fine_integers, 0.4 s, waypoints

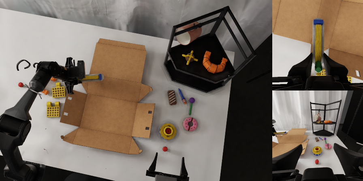R 183 -286 183, 99 4 -17, 4 -100 2, 100. L 454 179 96, 20 -30 -93, -95 -28 -11, 34. Camera 122 -165 1272, 27 6 -96, 21 -98 0
18333,-28597,18298,-23892,-745,-20203,9980,45397,17902,9642,23598,-18104,5230,3382

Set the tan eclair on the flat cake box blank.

18334,-28598,18305,-23891,-747,-20207,9980,35285,11377,7539,17991,-22341,3483,0
